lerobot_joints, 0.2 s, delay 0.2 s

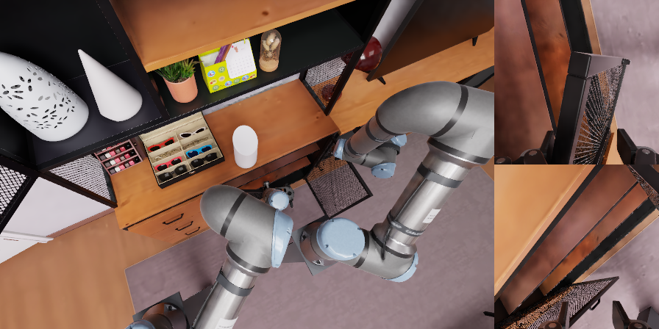R joints -136 -131 -129 -12 119 -3, 307 -620 -410, 33 35 -87, -60 -63 -49, 43. L joints -145 -154 -103 2 104 50, 307 -261 -536, 34 -7 -94, -91 22 -34, 62. Camera 53 -28 644, 35 -17 -92, -44 -90 0
{"right_j1.pos": -135.8, "right_j2.pos": -130.5, "right_j3.pos": -128.8, "right_j4.pos": -12.2, "right_j5.pos": 119.2, "right_j6.pos": -3.1, "right_grip.pos": 49, "left_j1.pos": -144.7, "left_j2.pos": -154.4, "left_j3.pos": -102.8, "left_j4.pos": 2.1, "left_j5.pos": 103.5, "left_j6.pos": 50.1, "left_grip.pos": 70}

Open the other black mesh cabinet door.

{"right_j1.pos": -134.3, "right_j2.pos": -130.6, "right_j3.pos": -130.8, "right_j4.pos": -8.5, "right_j5.pos": 121.7, "right_j6.pos": 0.1, "right_grip.pos": 49, "left_j1.pos": -142.7, "left_j2.pos": -152.7, "left_j3.pos": -108.8, "left_j4.pos": 6.1, "left_j5.pos": 100.6, "left_j6.pos": 55.8, "left_grip.pos": 71}
